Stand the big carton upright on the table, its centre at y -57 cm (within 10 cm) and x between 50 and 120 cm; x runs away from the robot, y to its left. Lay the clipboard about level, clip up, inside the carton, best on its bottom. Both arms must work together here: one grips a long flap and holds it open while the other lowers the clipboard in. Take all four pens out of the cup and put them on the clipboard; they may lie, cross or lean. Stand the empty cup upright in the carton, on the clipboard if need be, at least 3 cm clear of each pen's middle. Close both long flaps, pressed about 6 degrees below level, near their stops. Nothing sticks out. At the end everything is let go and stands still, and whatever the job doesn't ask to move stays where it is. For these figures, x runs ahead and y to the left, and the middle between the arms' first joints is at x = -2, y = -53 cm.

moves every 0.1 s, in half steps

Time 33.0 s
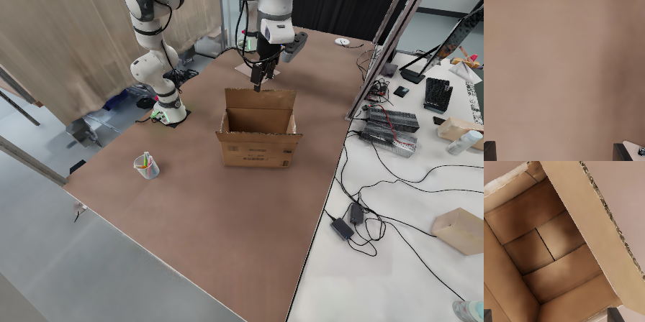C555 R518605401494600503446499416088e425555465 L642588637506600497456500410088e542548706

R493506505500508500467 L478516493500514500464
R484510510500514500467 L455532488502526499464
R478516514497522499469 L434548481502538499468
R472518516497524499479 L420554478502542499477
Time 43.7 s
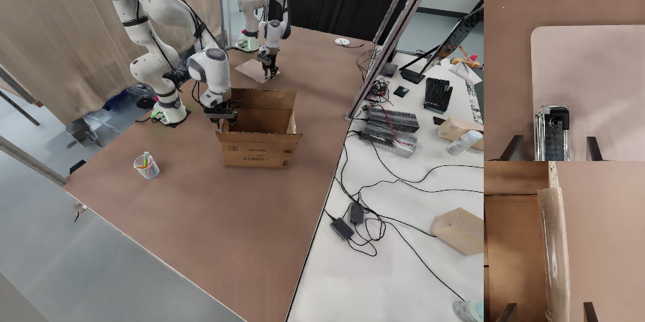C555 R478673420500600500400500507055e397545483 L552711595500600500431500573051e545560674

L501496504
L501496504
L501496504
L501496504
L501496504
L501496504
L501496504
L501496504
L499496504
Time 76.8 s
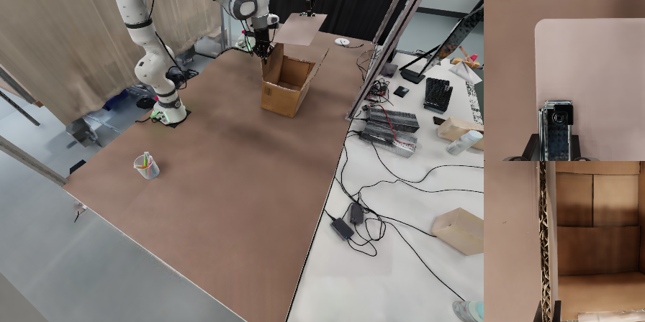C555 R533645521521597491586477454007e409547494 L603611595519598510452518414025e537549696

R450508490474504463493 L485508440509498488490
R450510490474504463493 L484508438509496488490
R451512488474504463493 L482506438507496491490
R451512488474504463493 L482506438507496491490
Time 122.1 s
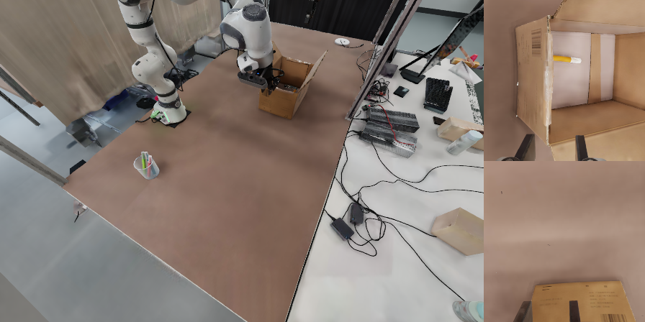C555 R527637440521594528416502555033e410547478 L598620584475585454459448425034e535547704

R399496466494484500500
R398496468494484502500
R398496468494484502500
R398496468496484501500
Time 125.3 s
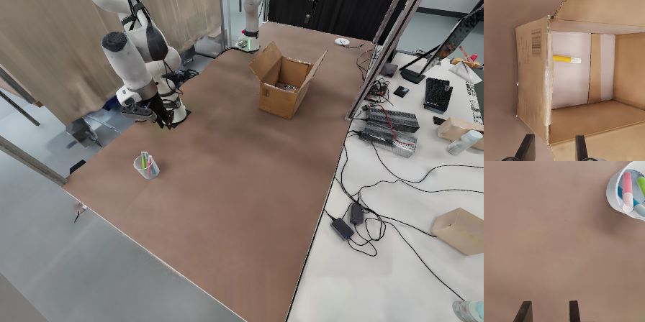C555 R416649398503600509402501522033e373548500 L598620584475585454459448425034e535547704

R407520490491484499500
R407518490490484501500
R407518490490484501500
R409518490490484501500
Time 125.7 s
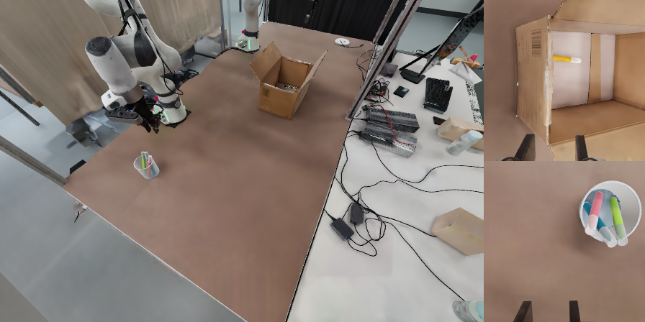C555 R401652395501600506402500518033e371549502 L598620584475585454459448425034e535547704

R416518490491484499500
R439514494493486498500
R447512495493486498500
R456508496494488500500
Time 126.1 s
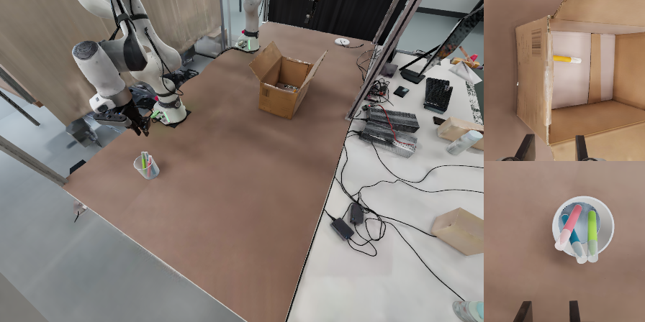C555 R391655393500600504401500514033e370549504 L598620584475585454459448425034e535547704

R459508498494488500500
R463506498496488499500
R468506499496490499500
R474506499496490499500
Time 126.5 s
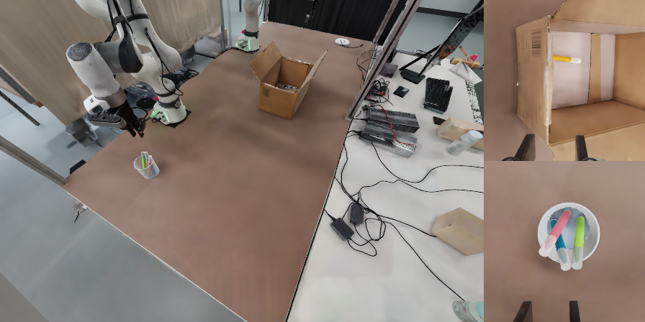C555 R385656393500600503401499512033e370549504 L598620584475585454459448425034e535547704

R476506498496490499500
R478506499496490499500
R478506499496490499500
R478506499496492499500
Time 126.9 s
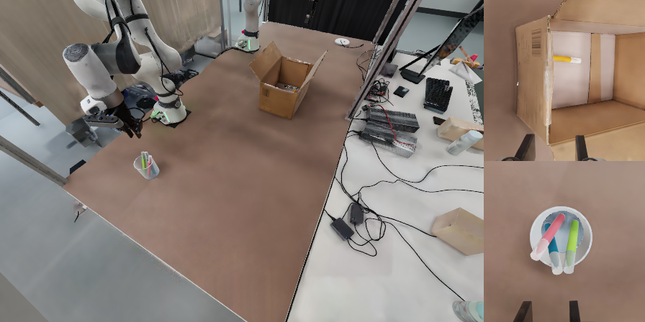C555 R383656392500600502401500511033e369550504 L598620584475585454459448425034e535547704

R485504499496492499500
R490502501496492499500
R494502502497492499500
R496502501497492499500
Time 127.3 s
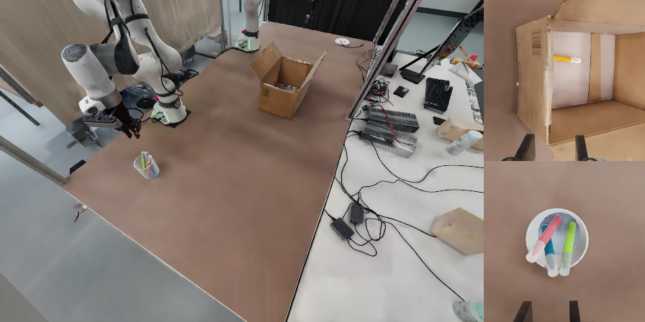C555 R381656392500600501401500511033e369550504 L598620584475585454459448425034e535547704

R496502501497492499500
R496502501497494499500
hold
hold
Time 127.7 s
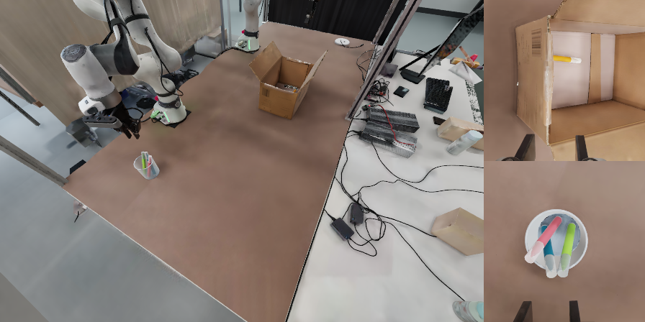C555 R381657392500600501400500508033e370550505 L598620584475585454459448425034e535547704

hold
R503496503
R505496502
R504496501
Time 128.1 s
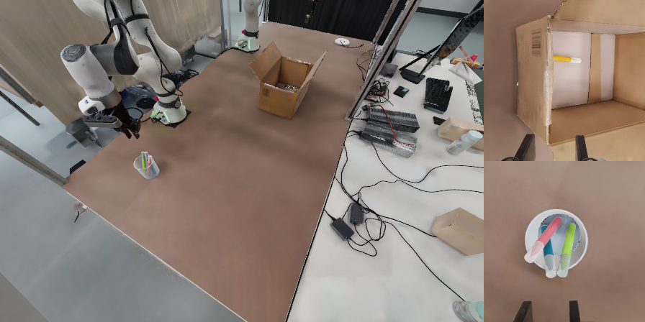C555 R381657392500600500400500508033e369550505 L598620584475585454459448425034e535547704

R503498501
hold
hold
hold
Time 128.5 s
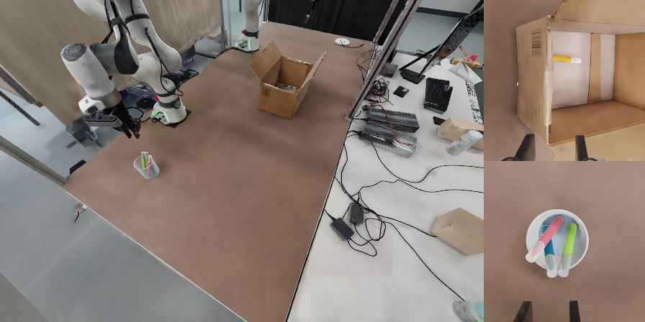C555 R381657392500600500400500507033e370550504 L598620584475585454459448425034e535547704

hold
R507514491515500507500
R517528481530502513500
R524540472543502519500
R530546458551502524500
R527548446557502529500
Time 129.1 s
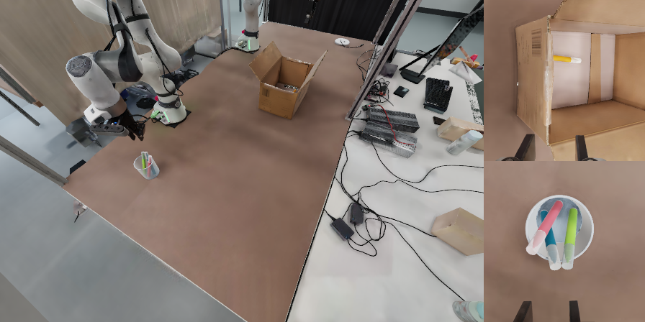C555 R384661392495599516400494507033e377547491 L598620584475585454459448425034e535547704

R525550440558502530500
R525550438558502530500
R524550436558500530500
R525548438555500529500
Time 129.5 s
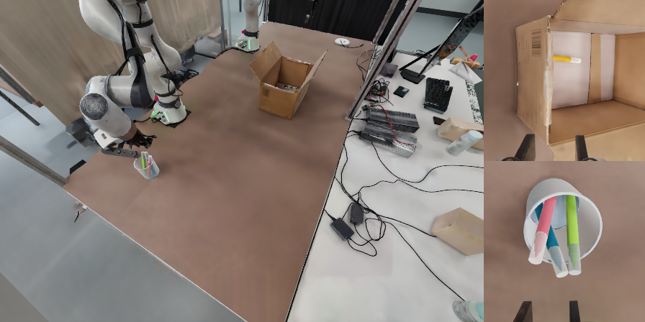C555 R388668388485590541402481506033e394548465 L598620584475585454459448425034e535547704

R527548437555500529500
R527550444554498527500
R525554451552498526500
R513556470538498518500
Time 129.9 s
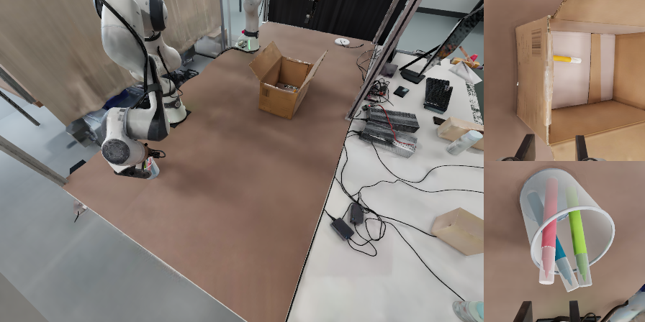C555 R391676384474575561405468499033e410560444 L598620584475585454459448425034e535547704

R502550487526500512500
R499532496513502506500
R499514503507502502500
R501504504
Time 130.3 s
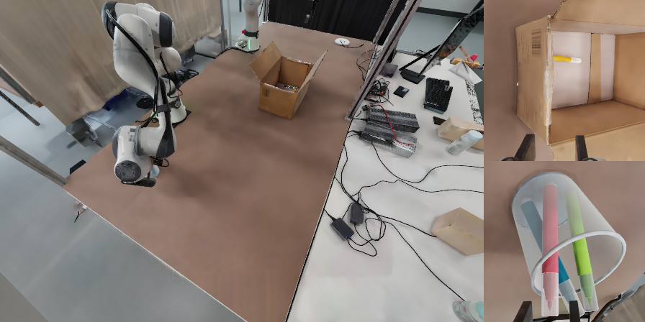C555 R389683384471569567407464496033e415567436 L598620584475585454459448425034e535547704

R505504507
R505508509
R507510513
R506512511
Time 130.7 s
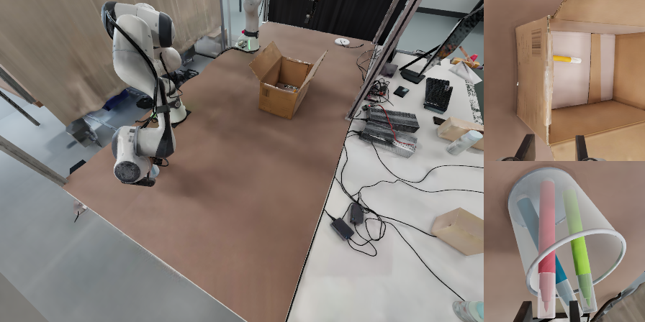C555 R388684386471568568407464496033e415567436 L598620584475585454459448425034e535547704

R506514511
R505514509
R506510506
R508506504
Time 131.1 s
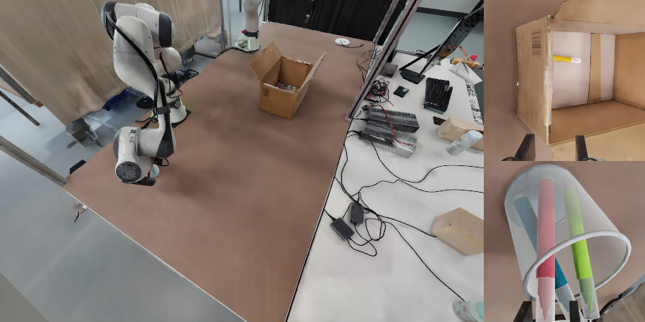C555 R387686388471567568407464496033e415567436 L598620584475585454459448425034e535547704

R510502499
R509500497
R511498496
R511498496
R512498498
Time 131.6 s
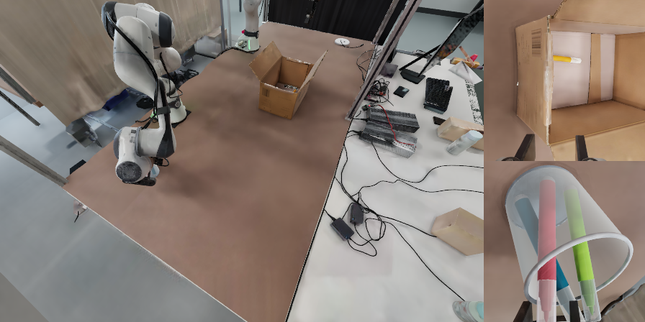C555 R388686387472568568407465496033e415567436 L598620584475585454459448425034e535547704

R510498499
R506496500
R504498501
hold
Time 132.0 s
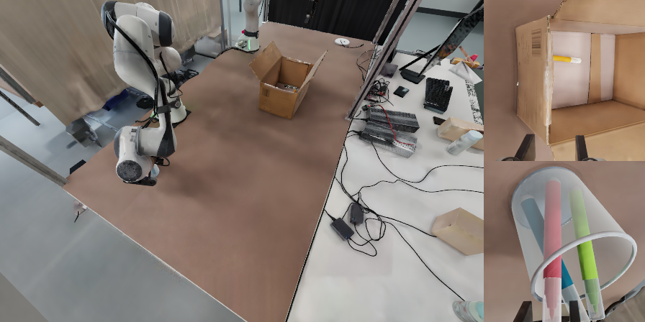C555 R389686387472569567406465496033e415567436 L598620584475585454459448425034e535547704

hold
hold
hold
hold
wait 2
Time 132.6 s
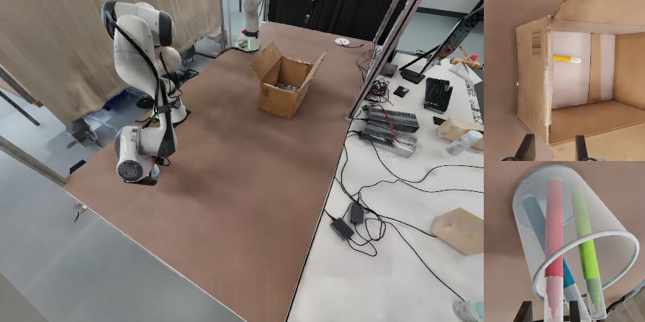C555 R389686387472568567406465496033e415567436 L598620584475585454459448425034e535547704

R497498499499502503467
R496496499501500502467
R496496499501500502470
R498498501500500500480
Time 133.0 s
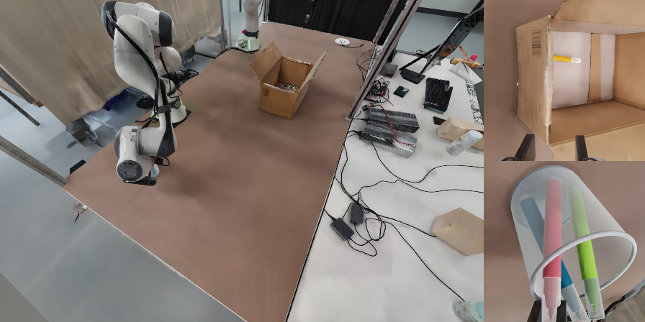C555 R389686387472568567406465497014e415566436 L598620584475585454459448425034e535547704

R498498501500500500486
R498498501500500500486
R499486504500500500486
R502476506
R502456512
R502440516
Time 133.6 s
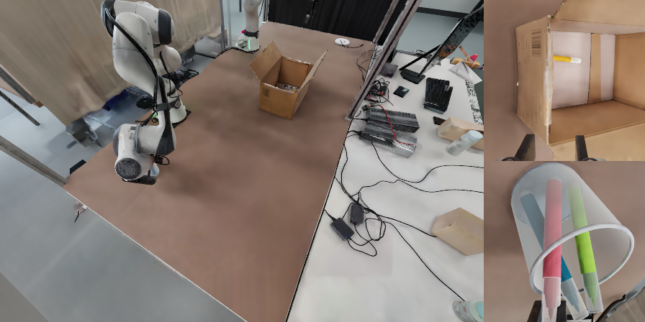C555 R389684388473569567406465497014e414565438 L598620584475585454459448425034e535547704

R502424523
R499416526
R495412527
R494412530
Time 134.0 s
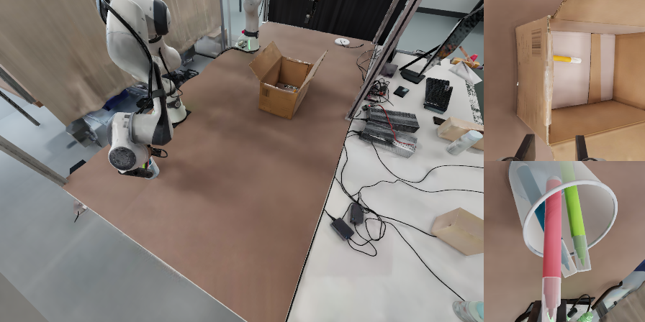C555 R390673390474570567406466498014e411560444 L598620584475585454459448425034e535547704

R494414530
R493416528
R493416528502498506490
R493416528502498506490
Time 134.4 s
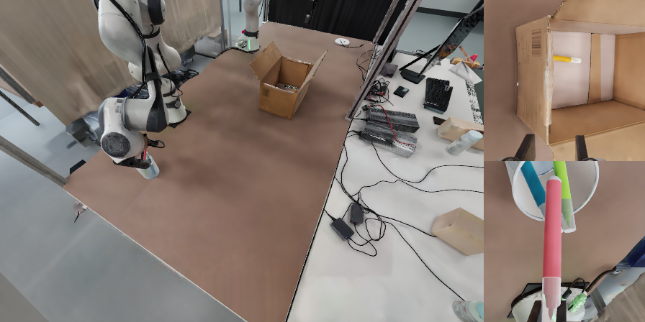C555 R391662393474570567406466498014e407555450 L598620584475585454459448425034e535547704

R493438522502498506490
R492460513
R490478508504498505490
R487488507504496505490
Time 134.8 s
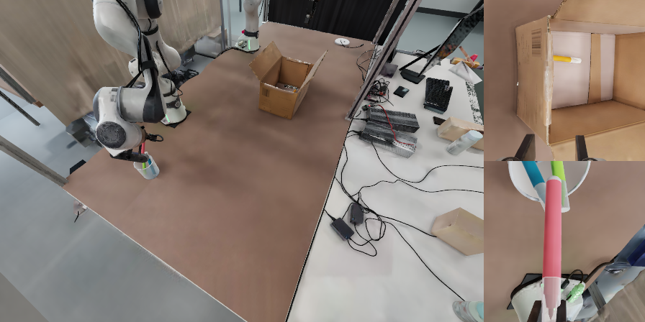C555 R391657395474570566406467498014e405553454 L598620584475585454459448425034e535547704

R487492505505496507490
R489492504504496505490
R492492501
R496494499
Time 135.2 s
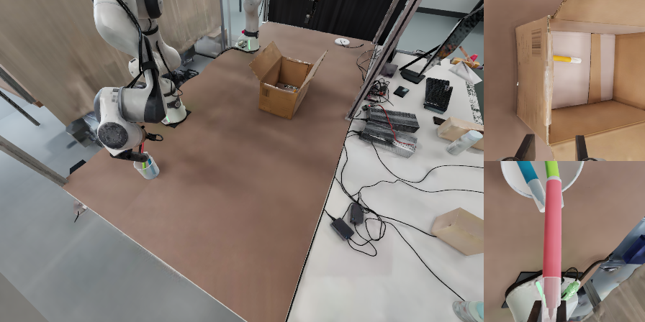C555 R390656396472569567406465497014e405553454 L598620584475585454459448425034e535547704

R497494497
R499496496
R501496496
R501498496
R501498496
R501498496
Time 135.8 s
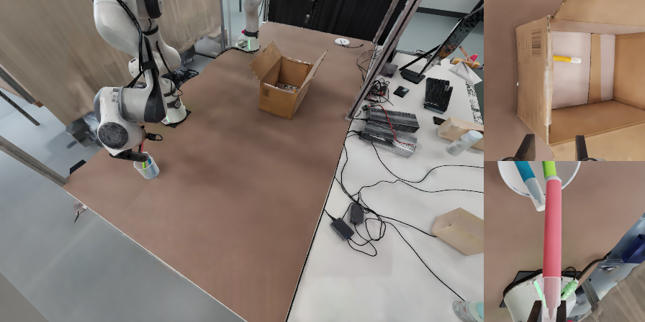C555 R389656396471568567407465496014e405553454 L598620584475585454459448425034e535547704

hold
hold
hold
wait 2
R528500507501490491490
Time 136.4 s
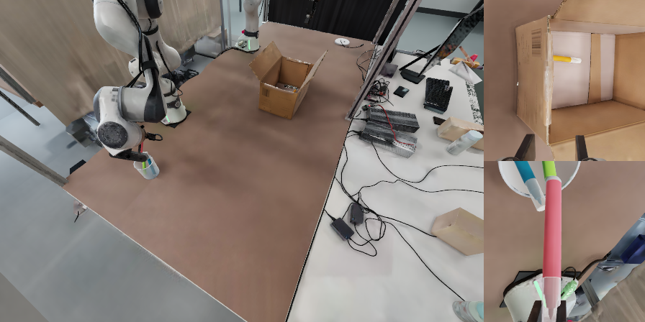C555 R390655395471569567406465496014e405553454 L598620584475585454459448425034e535547704

R557498516502480482490
R581496524501472474490
R599494533502468470490
R603494540501468466490
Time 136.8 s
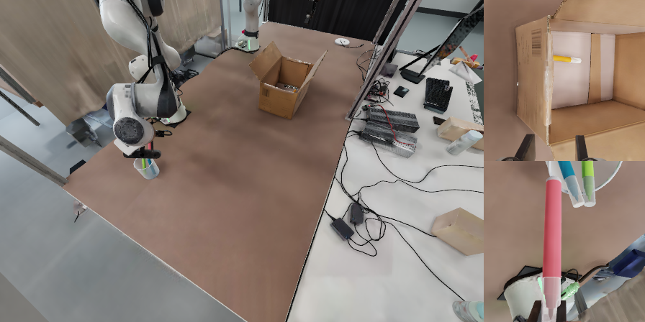C555 R400655396468570564405474481014e406552456 L598620584475585454459448425034e535547704

R603494544502468463490
R599496546501468461490
R597498546501470461490
R596502544499470462490
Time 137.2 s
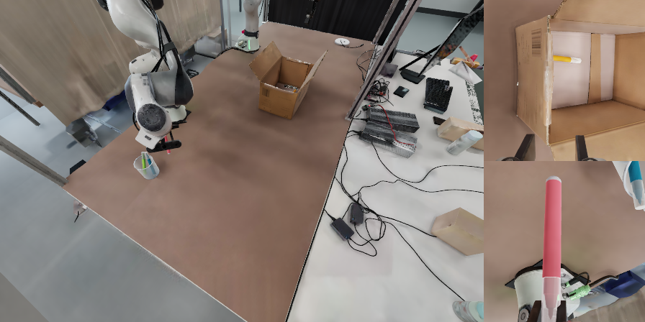C555 R414653401469573561407490464014e406550460 L598620584475585454459448425034e535547704

R598504542499470462490
R597506540499468462490
R599504539499468462490
R599504539499468460490
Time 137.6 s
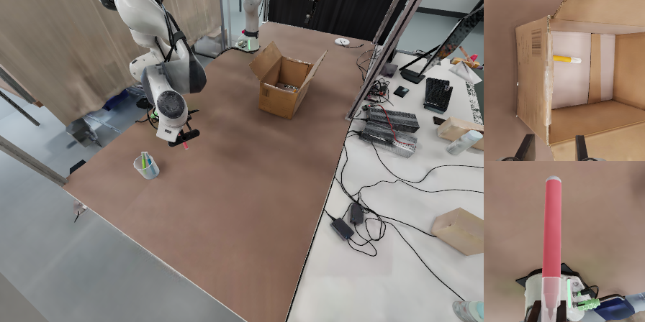C555 R428652405470577557415505448014e405549464 L598620584475585454459448425034e535547704

R599504539499470460490
R597504540499470462490
R595504541499470462490
R595504541499468462490
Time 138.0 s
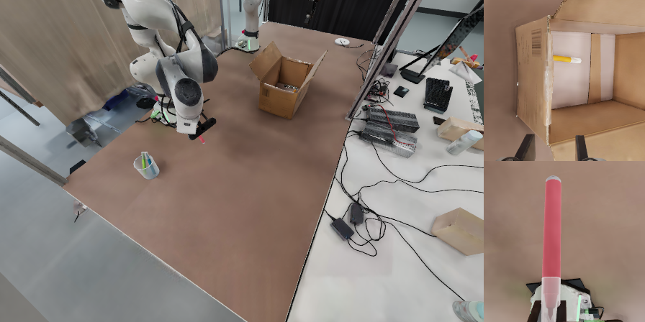C555 R440651409473580554425517436014e405548467 L598620584475585454459448425034e535547704

R596504542499468462490
R596504544499468462490
R596502544499468462490
R595502545499468462490
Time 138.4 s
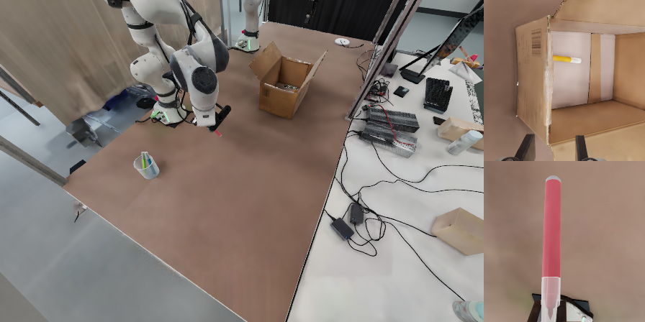C555 R456651415477584550444530423014e406548469 L598620584475585454459448425034e535547704

R593502546500468464490
R591502548500466464490
R590502551500466464490
R590502551500466464490
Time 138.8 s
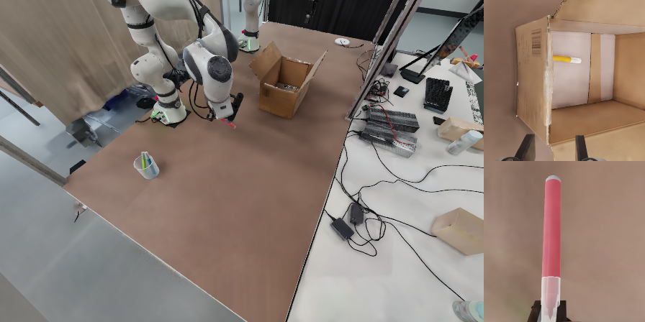C555 R469650421481586547465538415014e407548471 L598620584475585454459448425034e535547704

R591502553500466464490
R589502553500466464490
R588502556498466465490
R586500557499466466490
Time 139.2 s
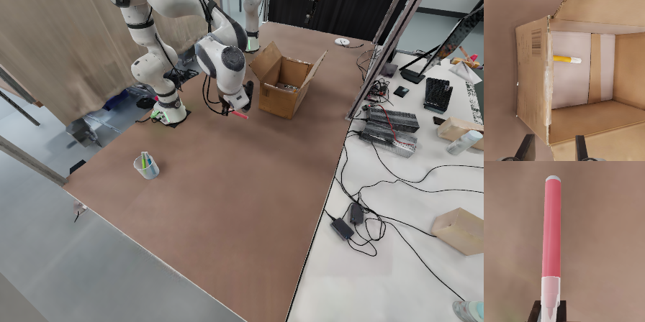C555 R482650428485589544488542410014e409547473 L598620584475585454459448425034e535547704

R585500559499464466490
R582500562499464466490
R582500562499464466490
R580500563497464467490
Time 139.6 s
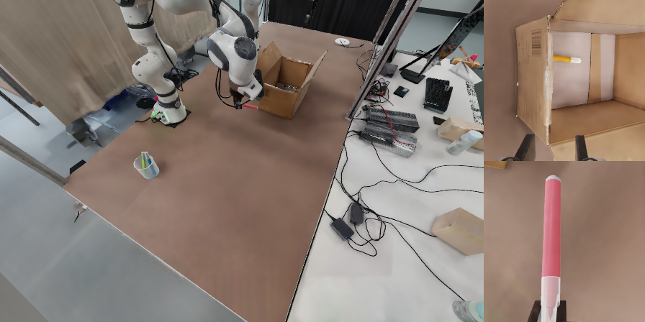C555 R492650435488590541510542410014e410547474 L598620584475585454459448425034e535547704

R578500566497464467490
R575500567497464467490
R573500569497464467490
R570500573495464468490
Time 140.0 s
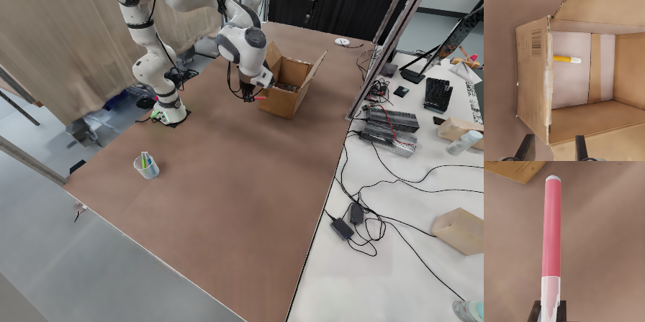C555 R505650446493593537537537415014e411547477 L598620584475585454459448425034e535547704

R567502574496464470490
R564502577494464470490
R562504578494464470490
R562504578496466470490
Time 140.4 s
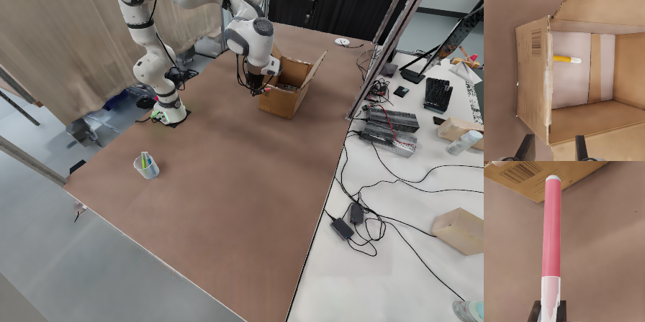C555 R515649457497594533558529424014e412547479 L598620584475585454459448425034e535547704

R560504579496466472490
R559504577496466472490
R559504577494466472490
R562506578495468474490
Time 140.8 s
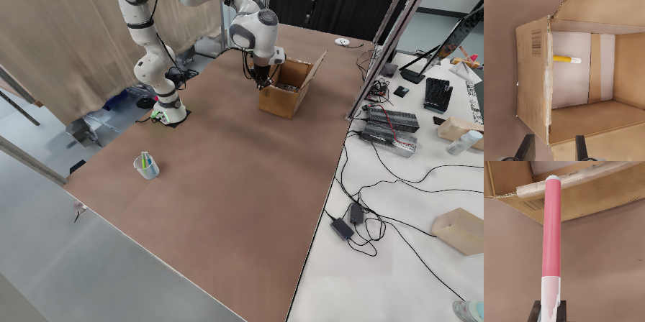C555 R524649468502595530575519436014e413547481 L598620584475585454459448425034e535547704

R562508578496470476490
R562510578498474477490
R564510577499474479490
R567510576500478481490
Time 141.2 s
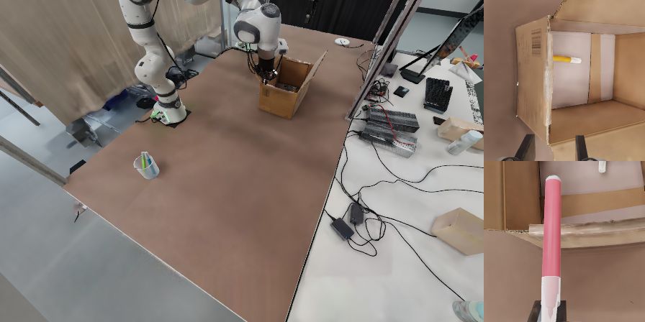C555 R531649480506596528585510448014e415548483 L598620584475585454459448425034e535547704

R570508577500480481490
R572506578500482483490
R572506578499484485490
R571506579500488487490
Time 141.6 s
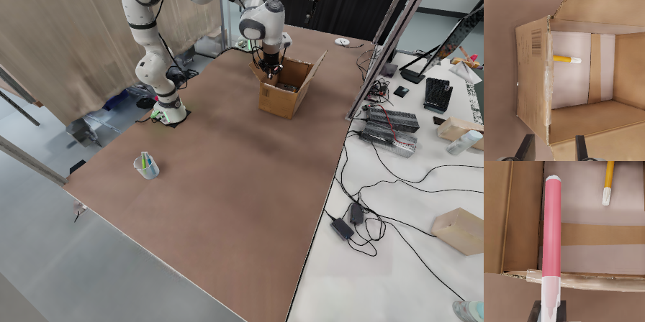C555 R539649493509596528591503458014e419549484 L598620584475585454459448425034e535547704

R571506579500492489490
R568508578500496494490
R568510578
R567518576
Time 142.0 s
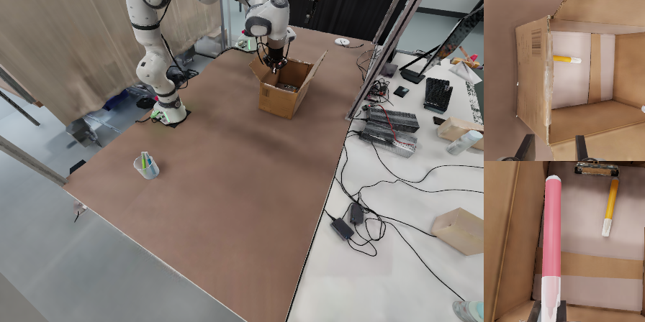C555 R546649505510595528593501463014e424551485 L598620584475585454459448425034e535547704

R568526578501506497490
R565542575501506497490
R563552571499506498490
R558566562499506498490
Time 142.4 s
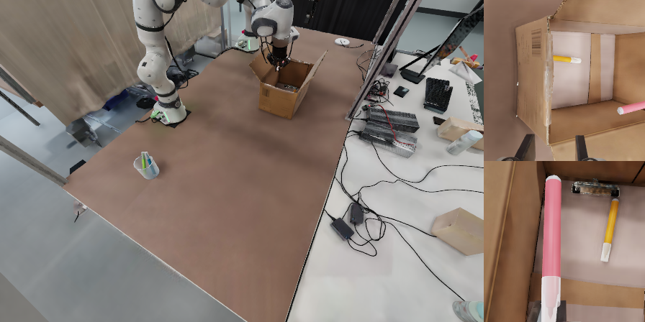C555 R553654516510595528593501463014e432555487 L598620584475585454459448425034e535547704

R554576555499508498490
R548586546501508497490
R543592538501508497490
R537594532501506497490
